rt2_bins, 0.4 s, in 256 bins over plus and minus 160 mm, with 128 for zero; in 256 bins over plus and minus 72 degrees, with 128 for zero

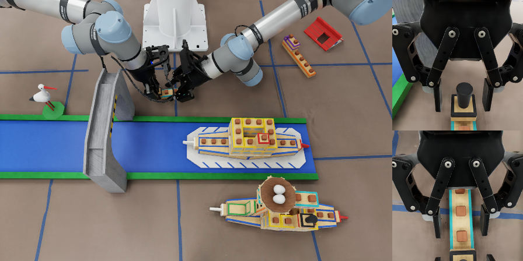R 331 -74 32, -2 27 -96, 100 8 0, 57. L 326 -32 15, 7 -76 -65, -100 -9 0, 57. Camera 845 -9 791, -42 7 -91, 8 100 5

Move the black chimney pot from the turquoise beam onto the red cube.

0 128 128 128 128 128 128 204 128 128 128 128 128 128 203
